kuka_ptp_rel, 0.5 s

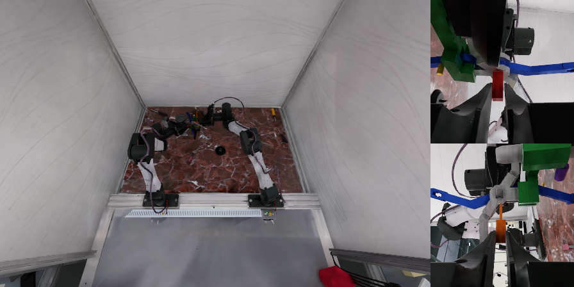R joints 23 154 121 30 -71 91, 473 89 148, -8 100 -2, -6 -2 -100, 10. L joints 3 116 47 68 51 -96, 441 180 150, 68 -73 -2, 10 6 99, 11. Camera -178 4 964, 51 -1 -86, 0 -100 1

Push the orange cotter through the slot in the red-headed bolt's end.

R: PTP_REL {A1 -0.16, A2 0.05, A3 -0.04, A4 0.00, A5 -0.22, A6 -0.03}
R: GRIP(0.3)
L: PTP_REL {A1 0.02, A2 -0.11, A3 0.03, A4 -0.14, A5 0.02, A6 0.00}
L: GRIP(0.1)
